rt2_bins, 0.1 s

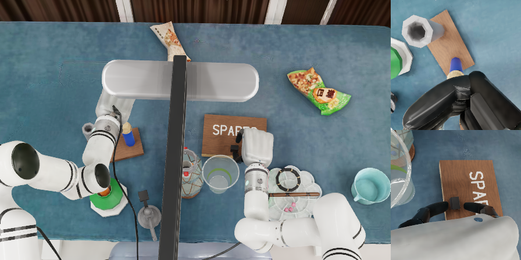R 485 -132 42, 30 45 -84, 95 -20 23, 27, tips 1 100 119, -13 124 146, -18 70 92, -34 75 80, -51 77 69. L 511 171 158, 1 -2 -100, 97 -24 1, 40, tips -1 94 123, 16 130 147, 20 69 88, 37 74 78, 53 77 69. Camera 7 -18 1209, 42 0 -91, 0 -100 0

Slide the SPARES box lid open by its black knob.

0 128 129 126 128 128 128 176 128 128 128 128 128 128 128 128 128 128 128 128 128 128 128 128 128 128 128 128 128 139 128 128 128 128 128 128 128 128 128 128 128 128 128 128 128
